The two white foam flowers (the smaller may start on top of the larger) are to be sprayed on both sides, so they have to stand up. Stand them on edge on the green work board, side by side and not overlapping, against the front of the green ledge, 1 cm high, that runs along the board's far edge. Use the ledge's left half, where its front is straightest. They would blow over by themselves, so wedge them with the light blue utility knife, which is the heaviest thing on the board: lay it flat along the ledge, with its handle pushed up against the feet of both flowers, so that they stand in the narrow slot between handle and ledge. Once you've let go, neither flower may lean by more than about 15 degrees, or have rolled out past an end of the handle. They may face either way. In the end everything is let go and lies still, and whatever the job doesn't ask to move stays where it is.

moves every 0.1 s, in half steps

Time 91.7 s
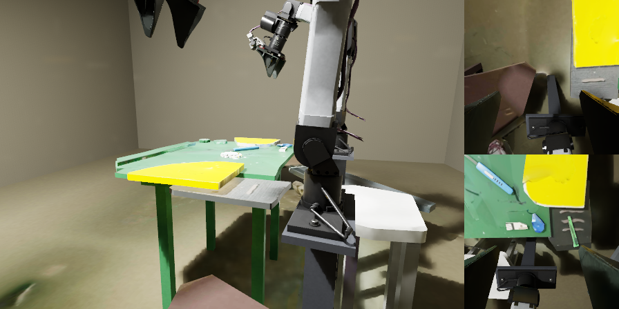C511 R540474544458589518539499592087 L469471380455587519541502591087

R478498502507490514500
R456494505514482525500
R449516488514470529494
R453536465512460527494
R454558445510450525490
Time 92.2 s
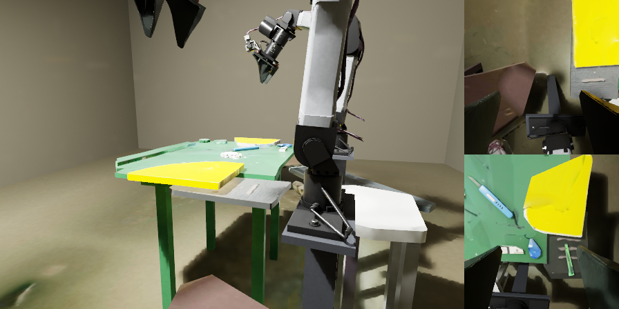C511 R530481545443580519527496596081 L469471380455587519541502591087

R447570442508444523493
R441588434506438524489
R433602431504432524492
R442620422500430522487
R449630416498428520491
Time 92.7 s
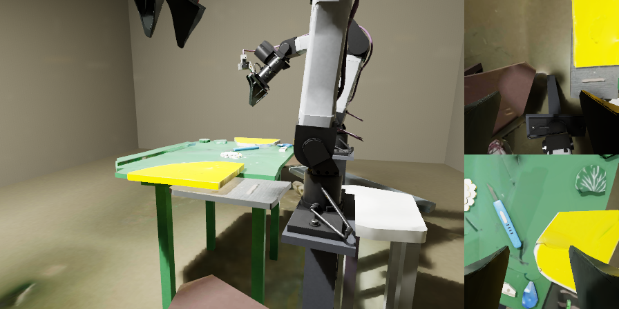C511 R517504535428569498491493599063 L469471380455587519541502591087

R464630417493434515483
R470630420489438509488
R481612433488450503493
R487592441488458501500
R491558455490470501500
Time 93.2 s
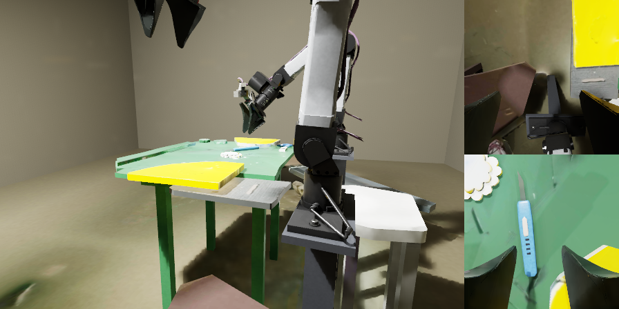C511 R513530524431567473462499593049 L469471380455587519541502591087

R493538466492478503500
R492514477494484504500
R495504482496488504500
R495496484496490504500
R493496486496492504500
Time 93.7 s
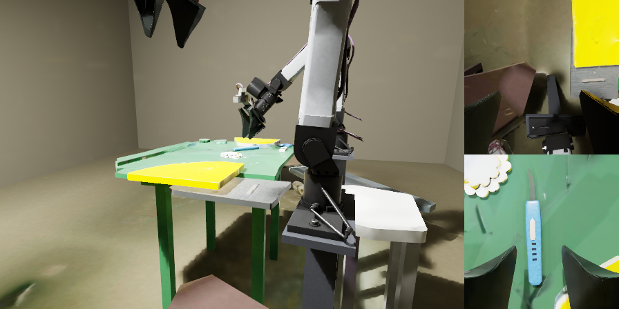C511 R513534522433567468457501590049 L469471380455587519541502591087

R493496486496492504500
R495496488498494504500
R493494490498494504500
R496494494
R498496498
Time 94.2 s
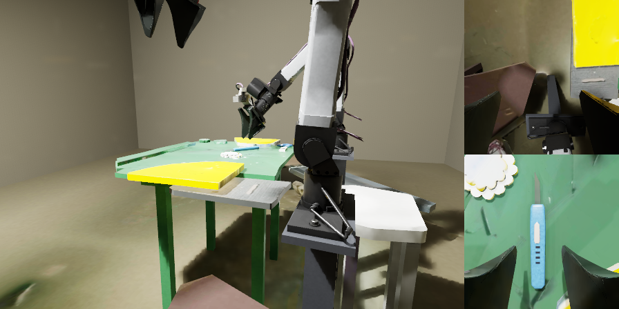C511 R512534520433565465455502589049 L469471380455587519541502591087

R498498500
hold
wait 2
R490502505502502504500
R483506507505502510500
R494530500502502504500
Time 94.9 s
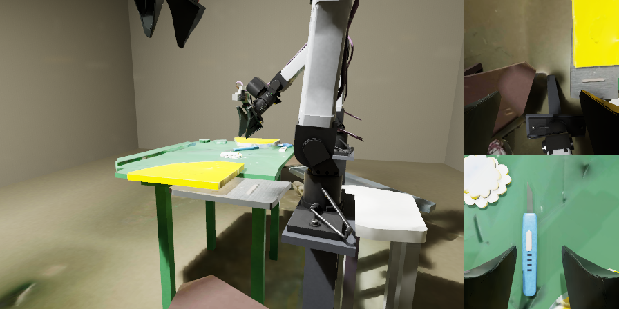C511 R509533522429562466454496589049 L469471380455587519541502591087

R513558491498502494500
R523566486495502488500
R521558490495502488500
R518542495495502490500
R516536495497504490500
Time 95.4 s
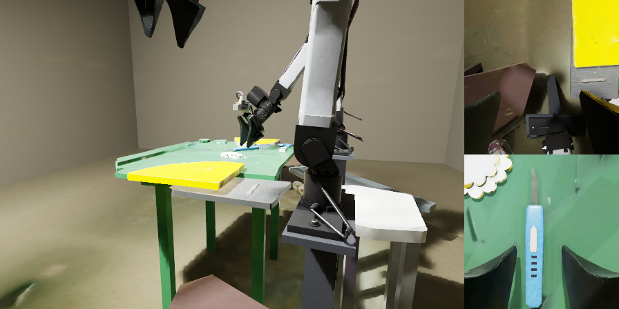C511 R511542520431563464453499588049 L469471380455587519541502591087

R514524495497504492500
R512516497498504494500
R510510499498504494500
R510510499498504494500
R510510499498504494500
R510510499498504494500
R508510499498504494500
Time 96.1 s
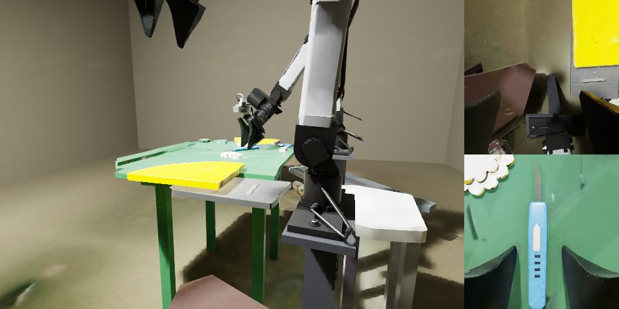C511 R512544519432564464453500589049 L469471380455587518541502591087

R506508502
R506506502
R504504502
hold
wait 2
R502502502502500500460
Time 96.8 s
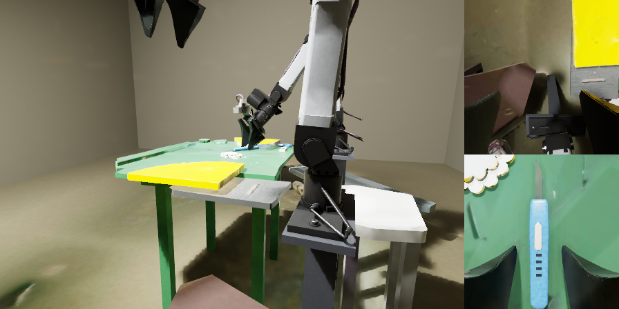C511 R512544519432565464454501589040 L469471380455587518541502591087

R502502502502500500460
R502502500500500500470
R502500500500500500480
R502502500500500500480
R502500500500500500480
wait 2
R498480498502498502490
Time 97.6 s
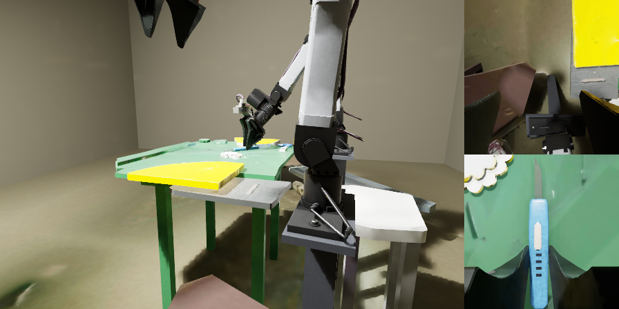C511 R512545520433565465454501589021 L469471380455587518541502591087

R496462496502496504490
R487430493502494504490
R471400490502490506490
R419378468505478516490
R373364445508466525490
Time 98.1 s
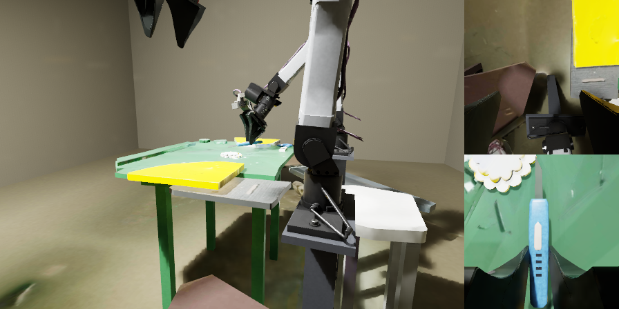C511 R512536514441570459450509586021 L469471380455587518541502591087

R351394417506458526490
R350438403504456520490
R362468398501456514490
R368470402501458514490
R373460409499460518490
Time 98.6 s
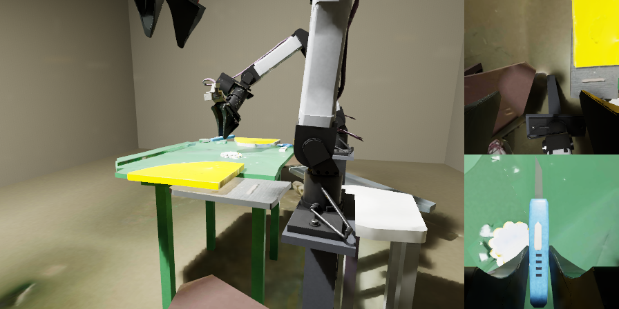C511 R487531495453569446429506570021 L469471380455587518541502591087

R379456411498460520490
R389462416497464518490
R396470420495464518490
R404476425495466518490
R410482429495468518490
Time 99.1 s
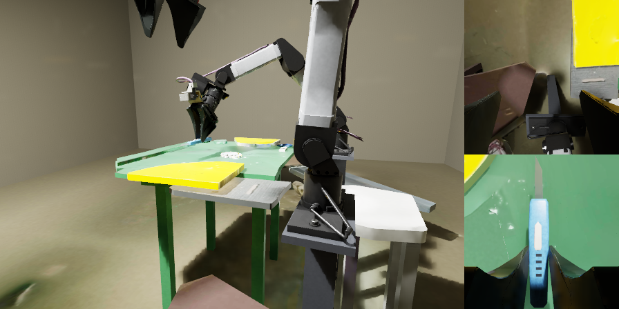C511 R469532481464569437417506555021 L469471380455587518541502591087

R419488434495472516490
R423492436493474517490
R425508444493478519490
R428522449494482523490
R453532459493486517490
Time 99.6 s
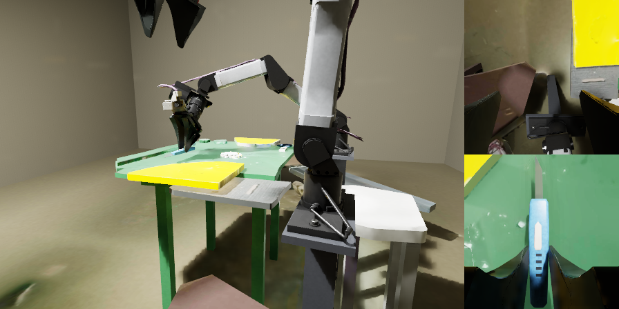C511 R457540473469568434411504546021 L469471380455587518541502591087

R471534468493488513490
R482516475493490511490
R488506479493492509490
R494504480494492506490
R497504482494492504490
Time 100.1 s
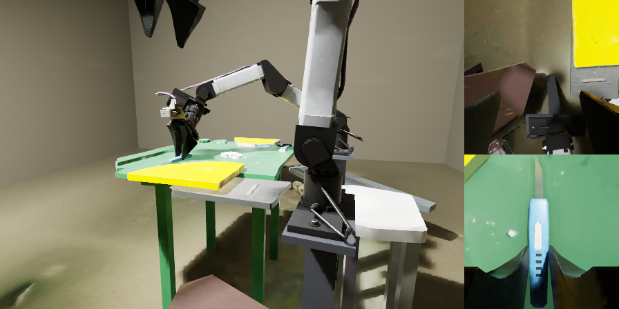C511 R455545472468567433411502545021 L469471380455587518541502591087

R497502482494492504490
R497502482494492504490
R497502482494492504490
R497502482494492504490
R497504482496492502490
R499504486496494502490
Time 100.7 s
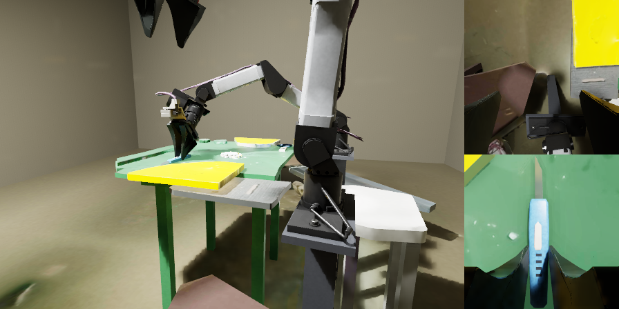C511 R455545471469565431410502543021 L469471380455587518541502591087

R497502488
R499502492
R500502496
hold
hold
